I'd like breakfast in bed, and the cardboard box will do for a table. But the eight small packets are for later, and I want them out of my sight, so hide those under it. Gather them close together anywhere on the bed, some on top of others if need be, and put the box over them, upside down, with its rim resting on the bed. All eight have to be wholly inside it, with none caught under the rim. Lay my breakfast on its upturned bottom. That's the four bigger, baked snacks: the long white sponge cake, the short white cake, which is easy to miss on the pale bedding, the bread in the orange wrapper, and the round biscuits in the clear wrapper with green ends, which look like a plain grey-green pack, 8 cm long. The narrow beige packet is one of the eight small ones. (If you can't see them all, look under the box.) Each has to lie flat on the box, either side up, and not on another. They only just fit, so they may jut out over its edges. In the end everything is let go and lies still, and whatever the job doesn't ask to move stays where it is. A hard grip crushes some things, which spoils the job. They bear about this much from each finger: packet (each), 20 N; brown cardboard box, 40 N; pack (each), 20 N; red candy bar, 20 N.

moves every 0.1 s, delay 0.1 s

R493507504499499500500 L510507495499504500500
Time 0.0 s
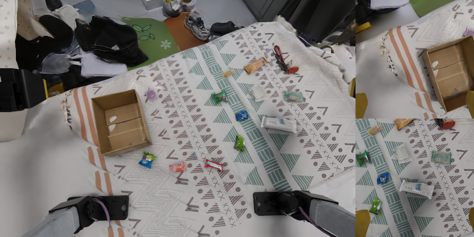C573 R601565286497589546600501504095 L425565285499589546600500501095

R485514508498499499500 L520513491498508500500
R472528515495497498495 L538524481497516501490
R463536521493496497495 L550527475497522502490
R459543527490496496492 L558531470496528503487
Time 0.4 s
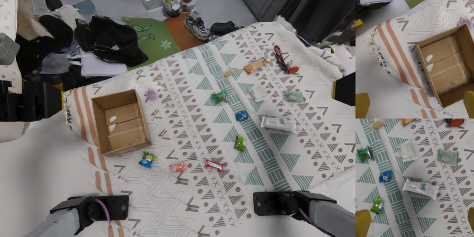C573 R590574289496592539599500512089 L438575279507592539598500483083

R457547531488496495495 L559533471495531503492
R456548532487496495493 L558535473494534504488
R455548531487495495500 L556536474494535505492
R455547529487494495494 L555534474495535506489
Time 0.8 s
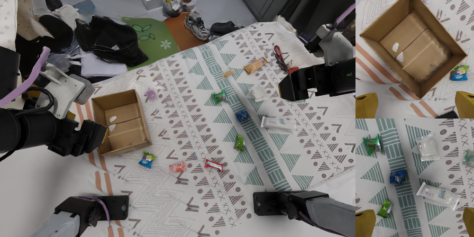C573 R575591299497598521597498522081 L458588269516595526584501446069

R454544530487493496500 L554533474496535507493
R453541530488493497493 L555534474496535507489
R453541528488493498495 L555537475496535508493
R455541523489495499500 L557540475496534508489
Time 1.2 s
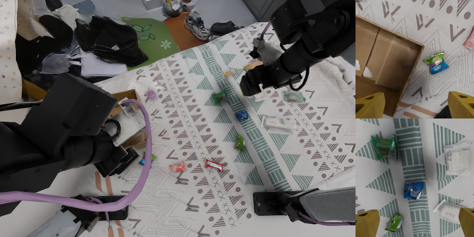C573 R561605308500600509595497531074 L475598260517597515560502420057

R457540520489495500500 L559541474497534508493
R466534513492497500500 L559540475499530507500
R474529508493499501500 L557539476500528506500
R486517499495500500500 L545534482501519504500
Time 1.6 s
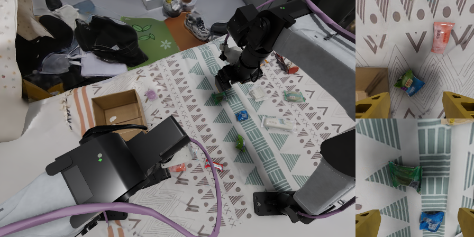C573 R549618315500600501593499537074 L494612250511599505527502404050

R492506499497501501500 L534529488501512502500
R496500498 L519516495501506500500
R496499498 L507507499
R497500497 L500502500
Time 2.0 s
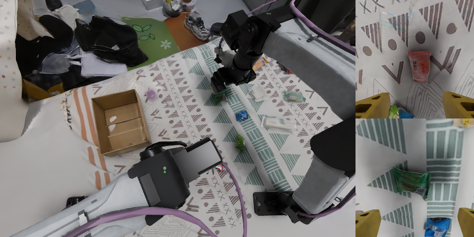C573 R548620316500600501593500536074 L503619247511599505516503401050

R497500497 L497501499
R498501497 L496502498
R498501496 L496502497
R499502496 L496502498
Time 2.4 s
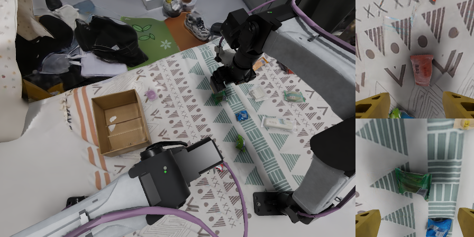C573 R548619316499600501593501536074 L504619247512599505516503401050

R500502496 L496502498
R501501498 L496501498
L497501499
L498501499
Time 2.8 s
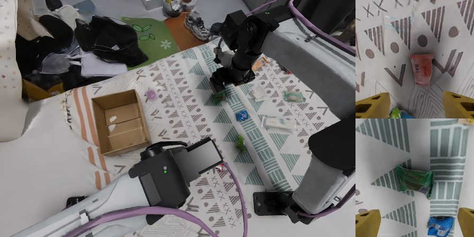C573 R547620315499600499593501536074 L503619247511599505516503401050

hold
hold
hold
R500510500500499500500 L500510499
R499520499501498500500 L501519498500501500500
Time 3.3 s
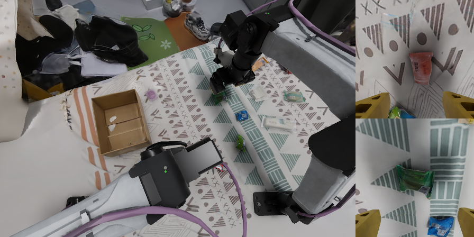C573 R547620315499600499593501536074 L503619247510599505516503401050

R499537498500497499500 L501534498
R498547498501496499500 L505541499501503499500
R497542502503496500500 L509537502502503497500
R496537505504497501500 L513529504503502495500
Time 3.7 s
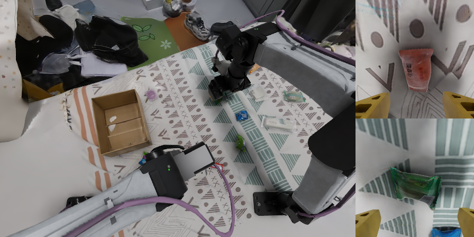C573 R548633312501600496593501537074 L499634245505600502514501401050

R497523507504497501495 L515514505503501494495
R497512507503498501495 L514504505503501494495
R498506505503498500495 L511499504502500495495
R500505503502498500495 L510499504502500495495
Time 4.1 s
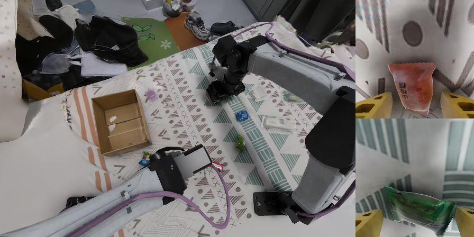C573 R547636314500600498593501537068 L500636244506600502513501401045

R500504501501498500495 L510499504502500496495
R501504500500498499495 L509500504502500496495
R501504499500498499495 L508500504502500496495
R501504498500498499495 L508500503502500497495
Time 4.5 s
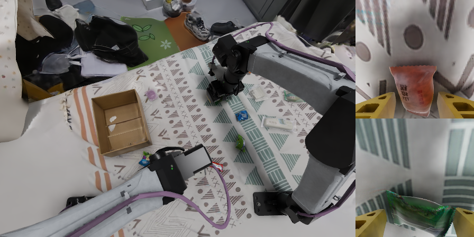C573 R547637314499600500593501538061 L501636245507600503513502401038

R501503498499499499495 L507500503501500497495
R500501499500499500495 L505500502501500498495
R500499500500500500495 L504500502501500498495
R500499500500500500495 L503500502501500499495
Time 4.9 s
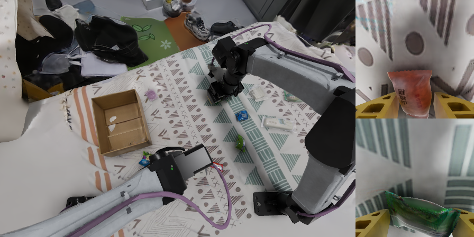C573 R547638314499600499592501539055 L502636245509600503513502401031

R500499500500500500495 L502500501501500499495
R500499500500500500495 L502500501501500499495
R500499500500500500508 L502500501501500499495
L502500501501500499495
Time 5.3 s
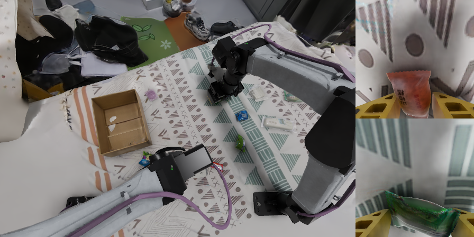C573 R547638314499600499592501539054 L502636245509600503513502401029

L501500501501500499508
L501500501
hold
hold
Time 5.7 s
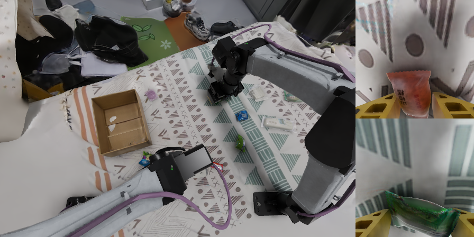C573 R547638314499600499592501539054 L502636245509600503513502401029

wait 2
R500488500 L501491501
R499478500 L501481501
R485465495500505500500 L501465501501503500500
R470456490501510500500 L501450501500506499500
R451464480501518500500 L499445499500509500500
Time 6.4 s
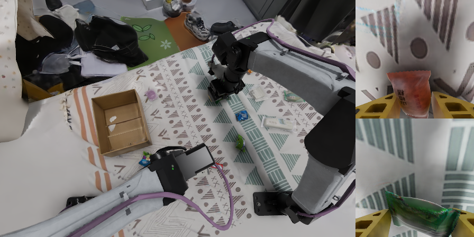C573 R543631314499600499593501537054 L504631247511599505511504401029

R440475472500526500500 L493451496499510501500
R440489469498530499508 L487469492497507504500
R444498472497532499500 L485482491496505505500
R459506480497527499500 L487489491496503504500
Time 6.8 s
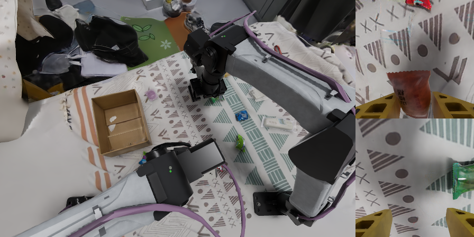C573 R521624305498600501598501521051 L505621247513599506504506400029

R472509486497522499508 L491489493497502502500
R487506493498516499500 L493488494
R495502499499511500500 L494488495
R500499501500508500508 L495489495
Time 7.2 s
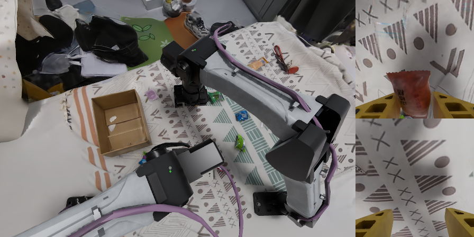C573 R513626301500600499600500507049 L504621246511599505502505400029

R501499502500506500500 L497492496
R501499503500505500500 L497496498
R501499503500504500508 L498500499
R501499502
